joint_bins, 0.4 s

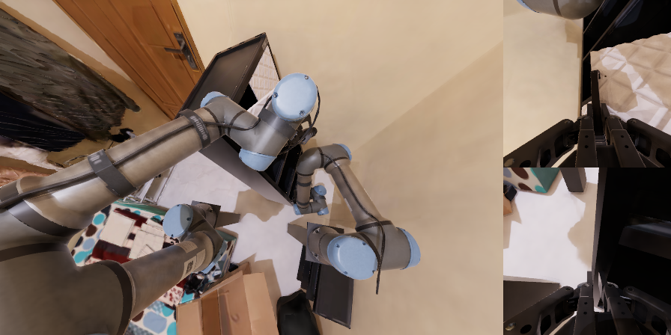R joints -72 -198 -109 31 122 -84, 232 -221 339, -24 48 -85, 97 20 -16, 11. L joints -122 -86 -112 -41 105 120, 440 -53 1145, 54 -5 -84, -41 85 -32, 13. Camera 71 -20 1598, 31 15 -94, 18 -98 -10

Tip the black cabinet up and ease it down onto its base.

127 127 129 127 128 127 30 124 124 133 124 131 124 0
